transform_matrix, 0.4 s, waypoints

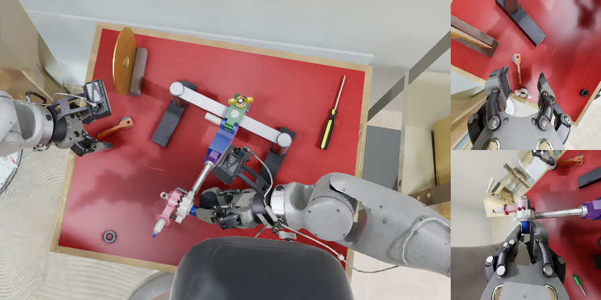R 246 79 172, -12 89 -44, 69 -25 -68, 18. L 383 304 67, 19 -57 -80, -89 -44 10, 55. Camera 179 26 1255, 16 2 -99, 13 -99 0
right matrix: 0.719 0.686 -0.115 0.246 0.378 -0.247 0.892 0.079 0.583 -0.685 -0.437 0.172; gripper: 0.018
left matrix: 0.407 -0.893 0.191 0.383 -0.696 -0.439 -0.569 0.304 0.592 0.098 -0.800 0.067; gripper: 0.055

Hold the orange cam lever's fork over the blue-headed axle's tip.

right matrix: 0.719 0.685 -0.115 0.246 0.379 -0.248 0.892 0.078 0.582 -0.685 -0.438 0.172; gripper: 0.000
left matrix: 0.334 -0.913 0.233 0.392 -0.739 -0.407 -0.537 0.309 0.586 0.007 -0.810 0.050
